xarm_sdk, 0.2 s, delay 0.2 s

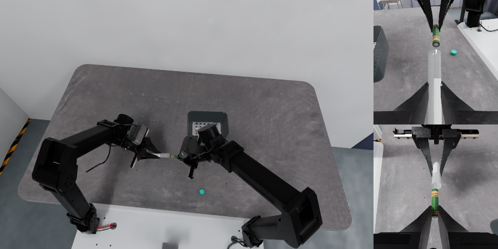R 240 -18 155, 13 71 -69, 98 -18 0, 9. L 260 74 115, -17 -90 -41, -98 19 -1, 16. Camera -113 -47 942, 54 2 -84, 7 -100 3
right.set_servo_cartesian([239.6, -18.4, 154.8, 180.0, -46.2, 79.5])
right.set_gripper_position(91)
left.set_servo_cartesian([259.5, 74.3, 115.2, -178.9, -65.6, -101.8])
left.set_gripper_position(155)

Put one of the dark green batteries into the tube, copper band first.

right.set_servo_cartesian([240.7, -17.5, 157.7, 179.7, -47.0, 79.8])
right.set_gripper_position(0)
left.set_servo_cartesian([259.5, 74.3, 115.3, -178.9, -65.6, -101.8])
left.set_gripper_position(0)
